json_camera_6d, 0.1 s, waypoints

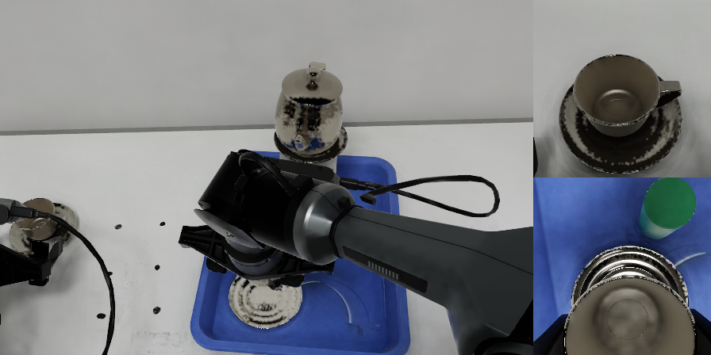R -5 102 639, 7 38 92, 98 16 -14, 55. L -326 83 716, 16 -21 96, 98 11 -14, 99. Camera 620, -3 -68 -73
{"right": {"position": [-0.005, 0.102, 0.639], "rotation": [0.207, -0.912, 0.354, 0.976, 0.165, -0.145], "gripper": 0.055}, "left": {"position": [-0.326, 0.083, 0.716], "rotation": [0.081, -0.972, -0.221, 0.983, 0.114, -0.143], "gripper": 0.099}}

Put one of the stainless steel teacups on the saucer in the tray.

{"right": {"position": [-0.003, 0.108, 0.651], "rotation": [0.250, -0.899, 0.361, 0.962, 0.189, -0.195], "gripper": 0.042}, "left": {"position": [-0.326, 0.084, 0.716], "rotation": [0.081, -0.972, -0.221, 0.982, 0.115, -0.146], "gripper": 0.100}}
